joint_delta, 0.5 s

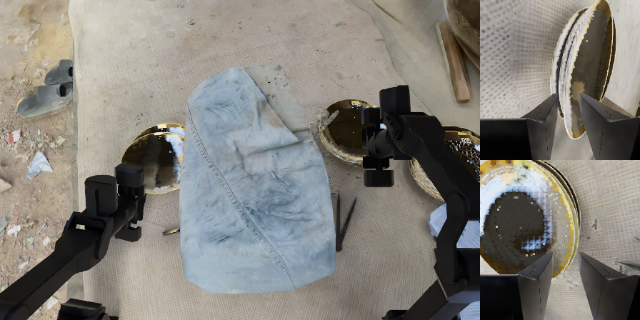R joints 3 107 85 -47 3 90, 436 -300 120, 37 -3 -93, -93 -4 -37, 24. L joints -6 68 22 6 4 -88, 314 262 78, 74 -16 -65, 64 -10 76, 21. Camera -1 14 823, 49 1 -87, 5 -100 1

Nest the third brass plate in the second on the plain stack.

R500500500500500501501 L489534465604483490496
